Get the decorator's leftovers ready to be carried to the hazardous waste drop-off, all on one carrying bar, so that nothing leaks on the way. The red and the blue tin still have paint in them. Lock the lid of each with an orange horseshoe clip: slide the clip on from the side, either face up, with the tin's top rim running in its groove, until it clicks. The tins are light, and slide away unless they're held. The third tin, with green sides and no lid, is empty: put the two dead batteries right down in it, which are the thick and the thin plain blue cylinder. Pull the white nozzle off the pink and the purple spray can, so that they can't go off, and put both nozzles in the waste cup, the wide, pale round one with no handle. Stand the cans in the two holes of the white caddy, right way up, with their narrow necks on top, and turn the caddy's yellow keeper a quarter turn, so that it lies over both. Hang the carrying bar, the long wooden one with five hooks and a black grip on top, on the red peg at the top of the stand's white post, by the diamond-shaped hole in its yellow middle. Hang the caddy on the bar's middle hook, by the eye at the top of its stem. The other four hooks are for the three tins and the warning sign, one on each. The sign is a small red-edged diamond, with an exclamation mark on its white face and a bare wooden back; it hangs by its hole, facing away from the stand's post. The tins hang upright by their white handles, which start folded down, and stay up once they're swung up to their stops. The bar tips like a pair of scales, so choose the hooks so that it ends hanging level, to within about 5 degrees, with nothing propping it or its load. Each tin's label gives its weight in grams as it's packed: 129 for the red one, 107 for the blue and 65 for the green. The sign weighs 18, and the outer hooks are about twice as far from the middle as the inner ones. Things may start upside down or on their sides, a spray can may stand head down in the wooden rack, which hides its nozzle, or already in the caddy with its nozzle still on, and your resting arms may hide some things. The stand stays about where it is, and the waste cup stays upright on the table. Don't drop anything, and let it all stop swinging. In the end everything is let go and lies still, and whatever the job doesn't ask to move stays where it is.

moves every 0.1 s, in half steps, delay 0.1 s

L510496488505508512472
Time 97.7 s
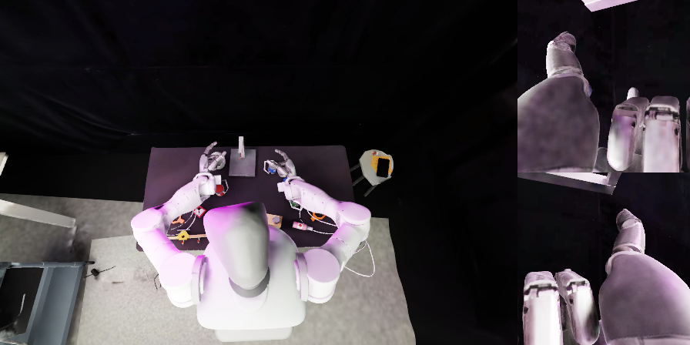C568 R522777381410500545461450423094e600728292 L457770390577485562451548573094e397733284

L521492479509516526472
L527490466514526538489
L532490455518532545500
L528494440520536546500e472474481
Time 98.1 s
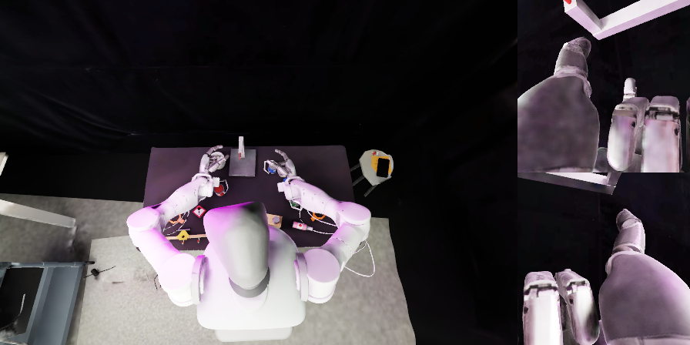C568 R522777381410500545461450423094e600728292 L463769383589502545456527585064e394728283

L523500430522538544500e468478474
L514508419521538542500
L514508412522540540500
L512510410523542540500
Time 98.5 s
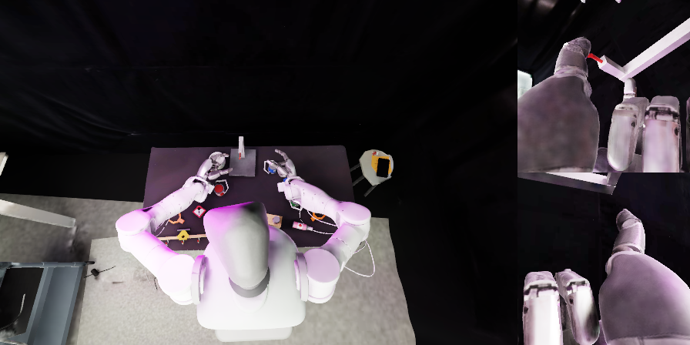C568 R522777381410500545461450423094e600728292 L468770366594527520479501598064e388722279

L513510408523542540500
L510510409523542540500
L508512411523542540500
L502516415524542538500e481482471
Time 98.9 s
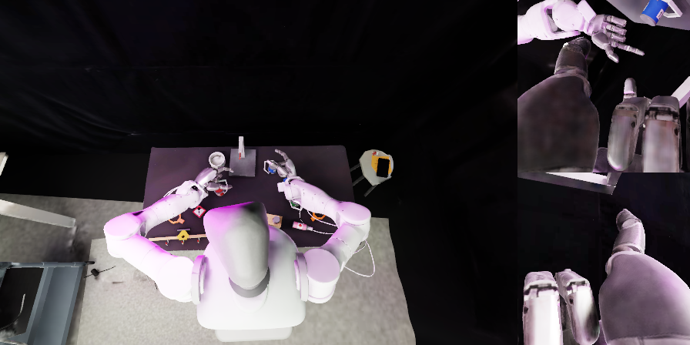C568 R522777381410500545461450423094e600728292 L471772345584554497515482597064e383715274

L499520420522544538500e485486473
L493526425522544538500
L488528428523544536500
L483532432523546536500
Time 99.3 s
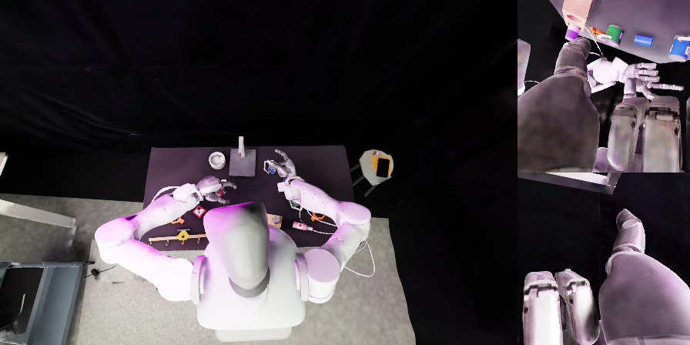C568 R522777381410500545461450423094e600728292 L470778328562577484552475582064e380711270

L480536435523546536500
L478536441521544533500
L479536446520542531500
L483526459514530523500
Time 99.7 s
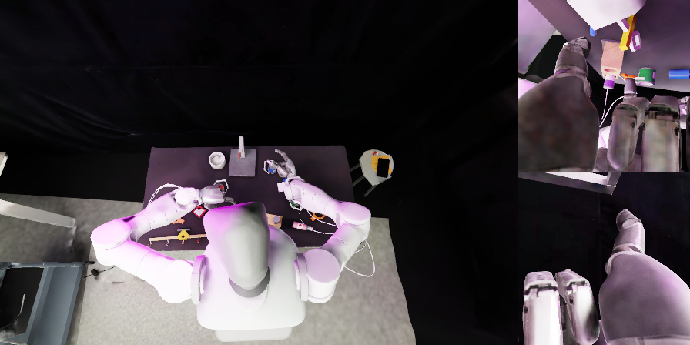C568 R522777381410500545461450423094e600728292 L465786315534592481581481555064e379709269

L488518471509520517500
L494508486505510510500
hold
Le502492507
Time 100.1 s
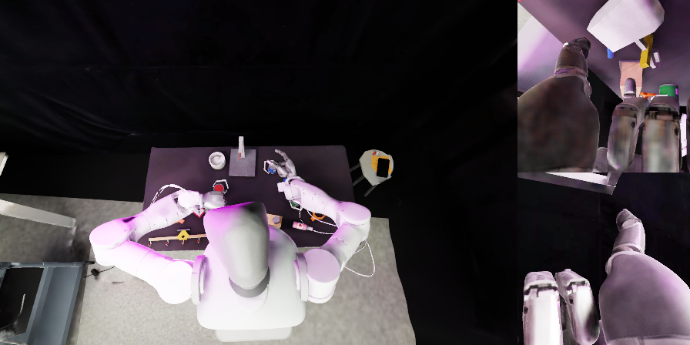C568 R522777381410500545461450423094e600728292 L464788312525595483587485547064e379708268

Le502494507
hold
hold
hold
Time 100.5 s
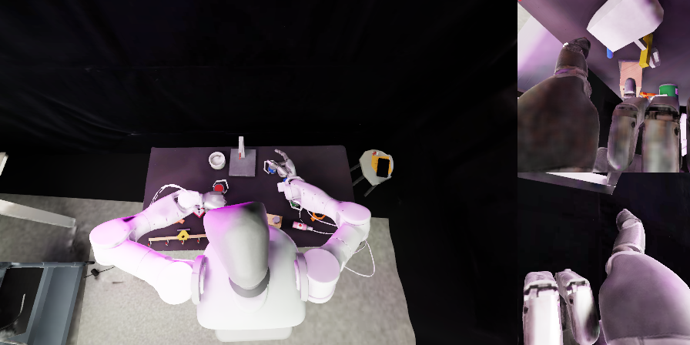C568 R522777381410500545461450423094e600728292 L464788312525595483587485547064e379707269

hold
hold
hold
L506524502498504499500
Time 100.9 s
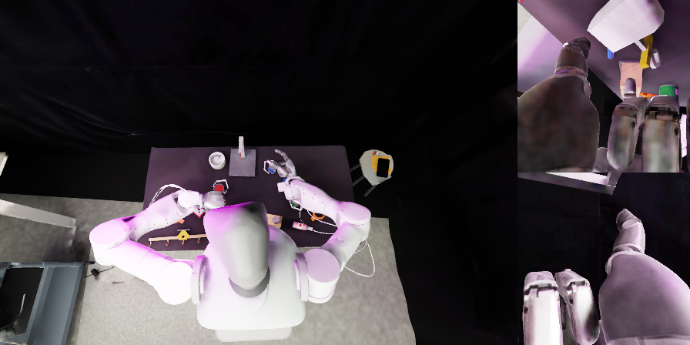C568 R522777381410500545461450423094e600728292 L463788312525595483587486547064e380708270

L510548503496506499500
L514556496
L516556490
L512552489
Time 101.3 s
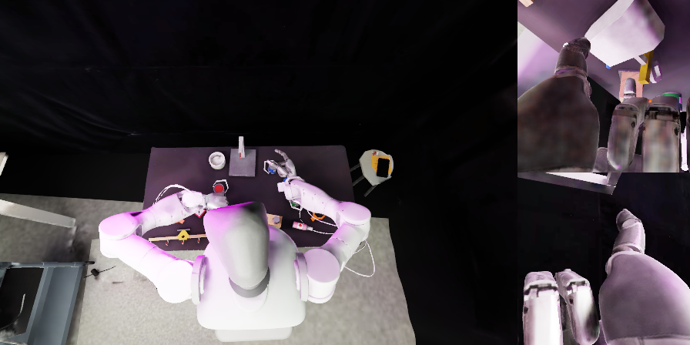C568 R522777381410500545461450423094e600728292 L466799312525595481588486545064e383710276

L512546489e520508531
L508524494e514500523
L502504499
hold
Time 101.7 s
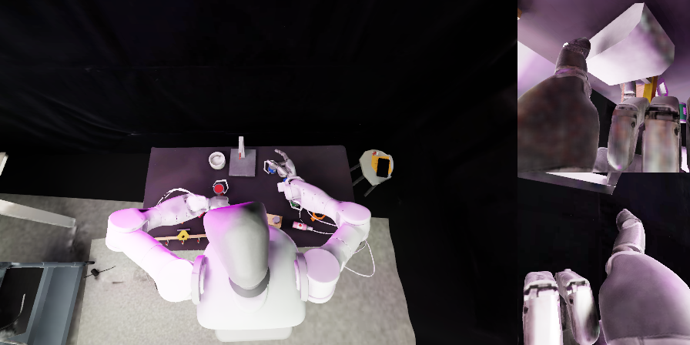C568 R522777381410500545461450423094e600728292 L467804310525595480588486545064e386712280

hold
L500500500499500502460
L500500500499500502460
L500502500500500500460
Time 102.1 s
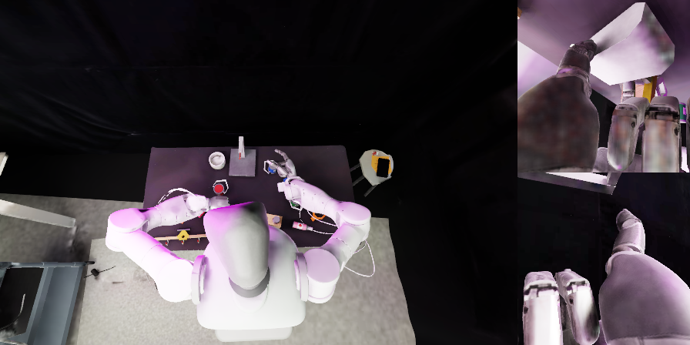C568 R522777381410500545461450423094e600728292 L467804310525595480588486545050e386712280

L500502500500500500460
L498500499500500500460
L498500499
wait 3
R490488484505484497460 L500472500
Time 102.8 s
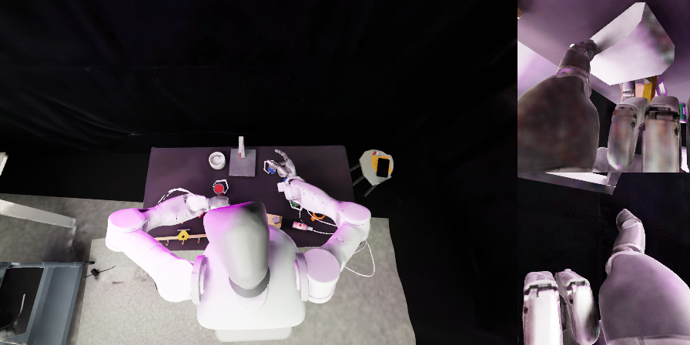C568 R522777381410500545461450423094e600727292 L467804310525595481588486545050e385711279

R480474469507470496460 L502444501501500498490
R473460457510454495465 L514436510508490481490
R466452446513444491485 L523438515514482469490
R467448442516440490494e513472498 L532436518517476457490
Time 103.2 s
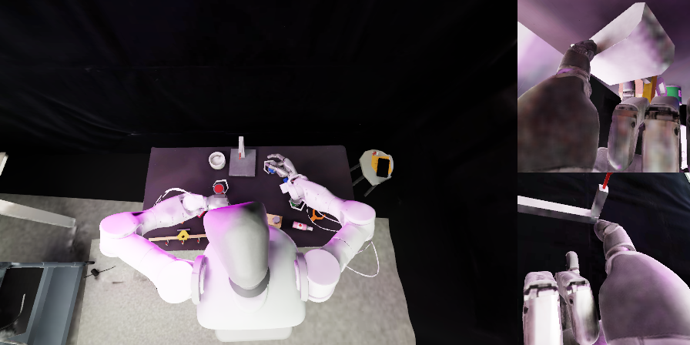C568 R516769372401502513487457410034e602722292 L470792311537592487583474550050e382710274

R465448442515438492500e506478502 L537432522519472449490
R465450442515440492500 L537430522520470447490
R461448440517440493500 L539428522520470446490
R461446440515440492500 L538432520519472449490
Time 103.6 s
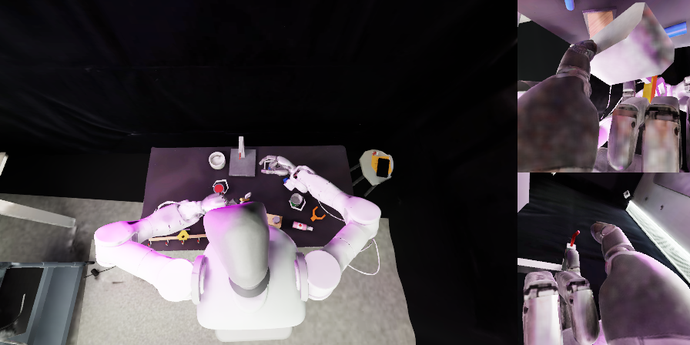C568 R508758359406510468528468409034e602715294 L478777316569571512553438558050e380714267

R461446440515438492500 L535438517518474453490
R462450445515442492500 L528452512515480463490
R464452447515446492500e466494530 L516468509510486474490
R473464458510458495500e473506519 L507486504504492487490
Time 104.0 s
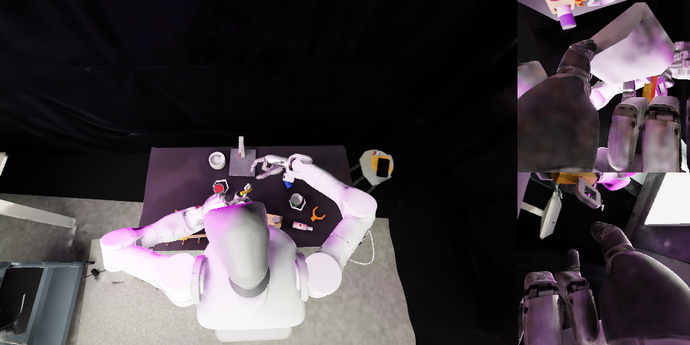C568 R500747347429521433562474426034e597711300 L484767319583548530526421555050e380723263

R481476471507470498500
R490488484504486499500
R497494497
hold
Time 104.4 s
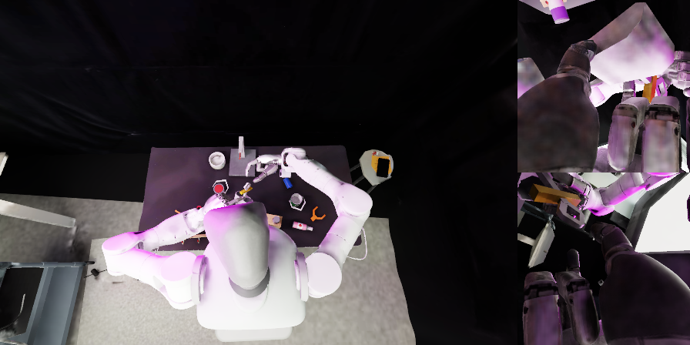C568 R498744343438524425571476434034e594711303 L484767319583547531524421556050e380726260

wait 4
R485506481
R469512464502498501500
R466514461
R470514462502498501500e502524492
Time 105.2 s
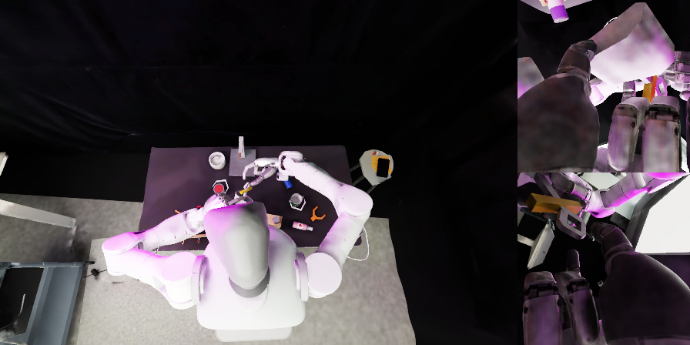C568 R493746337439524425572477434034e594712302 L484767319583546531524420556050e380726260

R483508478e502522492
R495504494
hold
hold
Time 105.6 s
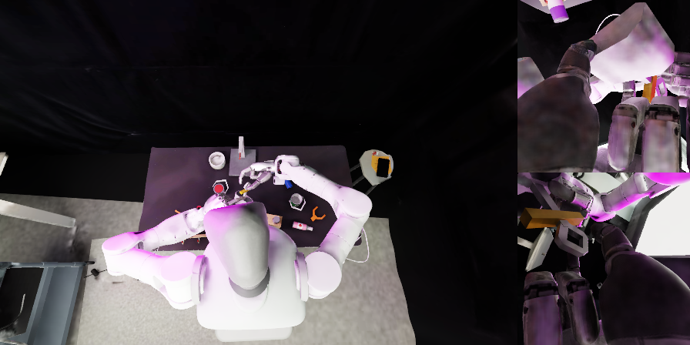C568 R491747334439524424572477435034e594714301 L484767319583546531524420556050e380726260

R500500500501500498466
R500500500501500498466
R500500500500500500493
hold
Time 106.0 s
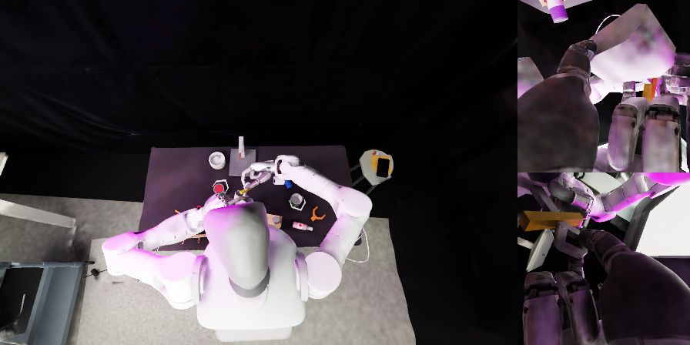C568 R490747334439525424572477435005e594714301 L484767320583547531524421556050e380726260

hold
hold
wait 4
L500500500500502500519
L500500500500502500519
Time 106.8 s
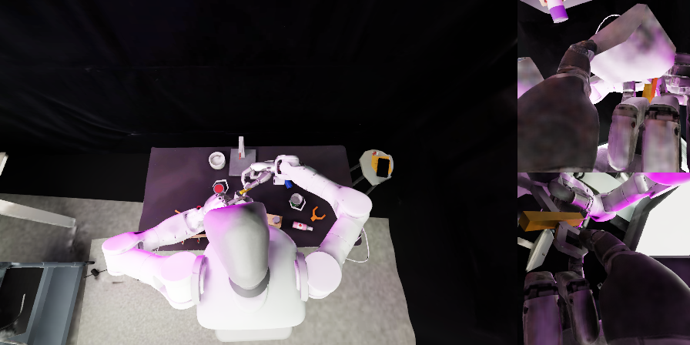C568 R490747334439524424572477435005e594714301 L484767320583547531524421556050e380727260

L500500500500500500517
hold
hold
hold
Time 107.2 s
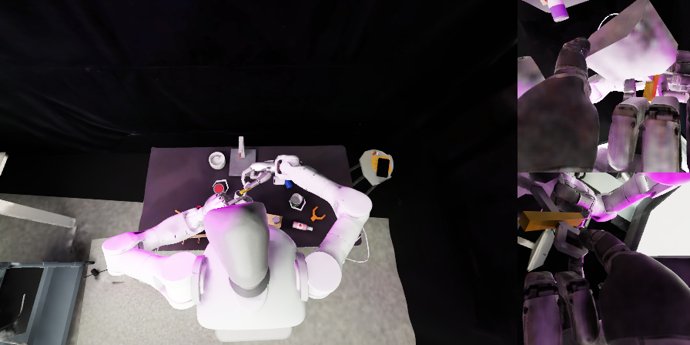C568 R490747334439525425572477434005e594714301 L484767319583546531524420556063e379726259

hold
L479488492
L456476485
L455476484
L462480487
L479490494
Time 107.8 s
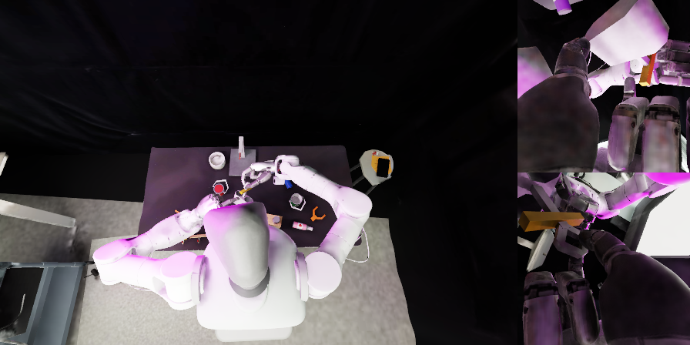C568 R490747334439525425572477434005e594714301 L476761316583546531524420556063e377722252

L492498498
hold
hold
hold
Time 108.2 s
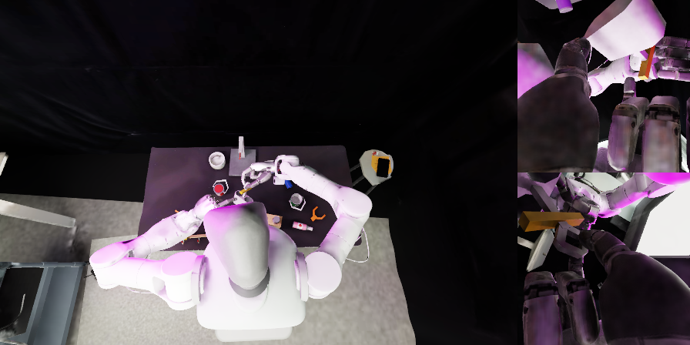C568 R490747334439525425572477434005e594714302 L475761316583546531524420556063e376720249

R497522503514500494499 L478502504484496504500
R494546507529500488499 L455504510469492507500
R488568511541500481499 L431506515456488514500
R483582514551500478499 L415506519447484518500
R483582514552500478499 L409506519442482518500
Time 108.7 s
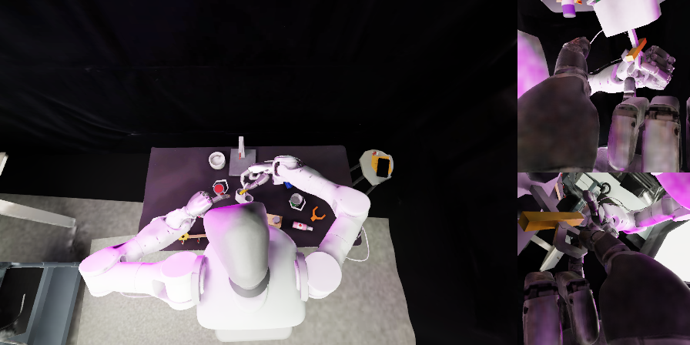C568 R488761337444553436570488429005e593714303 L462763319576562520524445580063e374712243

R486580512551500478499 L409506519440482518500
R489560509537500482499 L413506520445484517500
R492540506526500489499e496510501 L417506519447486516500
R496520505514500496499e499510498 L437504515461488511500
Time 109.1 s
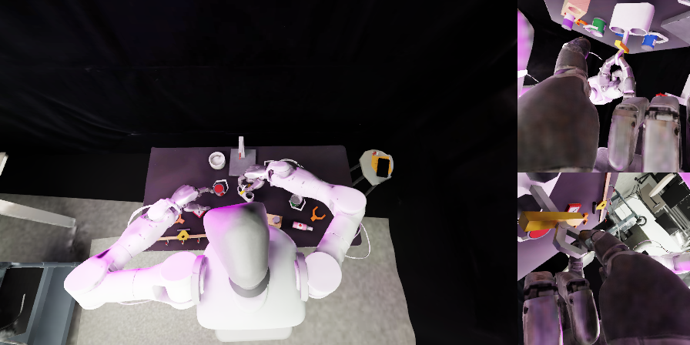C568 R486774339453576455569500428005e591715304 L443765323566575498517487598063e373704237

R499506502 L457500510473492507500
L479500506486496504500
L495500503
hold
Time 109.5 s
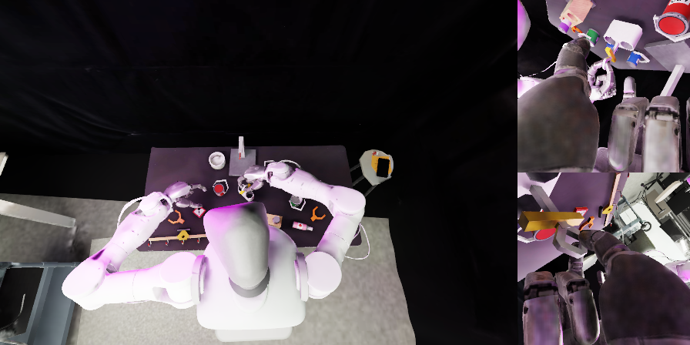C568 R486775339453577456569500427005e590716304 L438765324564577492514499599063e374704236

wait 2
R500520500
R501540498
R499536496
R499522498
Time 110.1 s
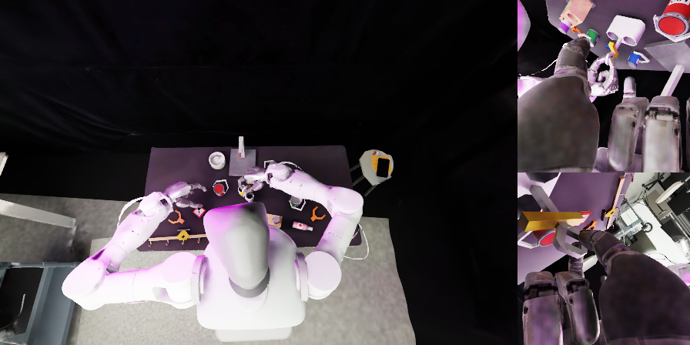C568 R486780339453577456569500427005e589718304 L438765324564577492514499599063e374704236

R500514500
R500514500
R500508500
hold
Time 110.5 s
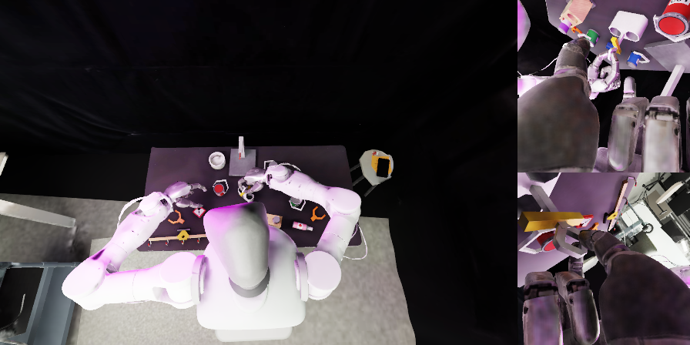C568 R486783339453577456569501427005e588719304 L438765324564577492514499599063e374704236

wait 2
R501500498500502500525
R501500498500502500525
R502500501500500500516
hold
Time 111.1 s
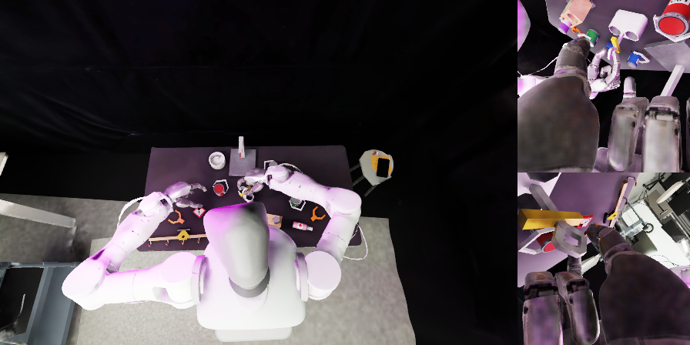C568 R486783339453577456568501427024e589719304 L438765324564577492514499599063e374704236

hold
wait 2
R509478511
R520458518
R519454520
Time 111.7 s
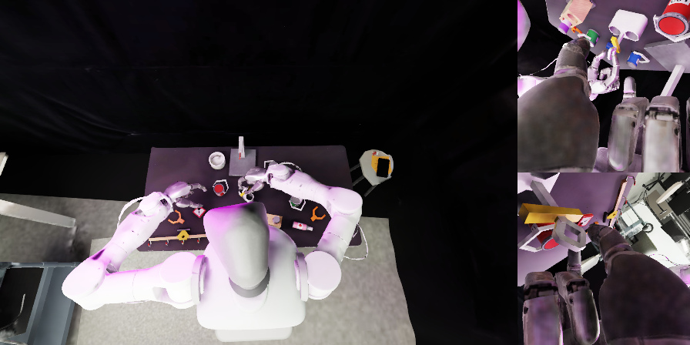C568 R488778340453577456569501427024e590718304 L438765324564577492514499599063e374704236

R518460516
R510478509
R503494503
hold
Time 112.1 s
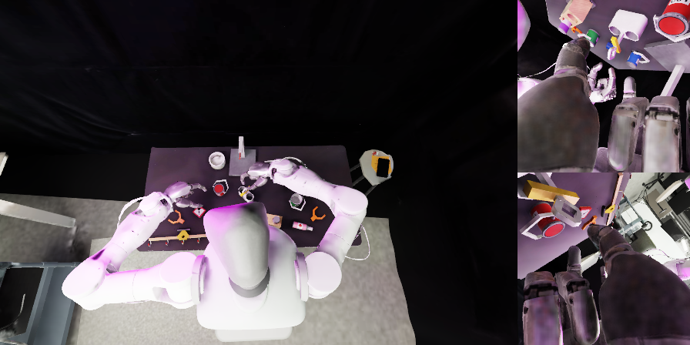C568 R490773343453577457568501427024e592715303 L438765324564577492514499599063e374704236

hold
R521488479502510501527
R543478461506518502527
R568476447507530504514
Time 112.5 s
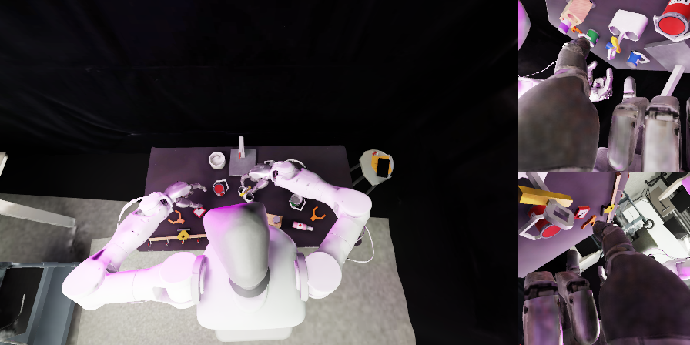C568 R494771338450577461564502423048e600713296 L438765324564577492514499599063e374704236

R583476431508538507500
R593492426505546512500
R597508427501550517500
R598520425497550518500
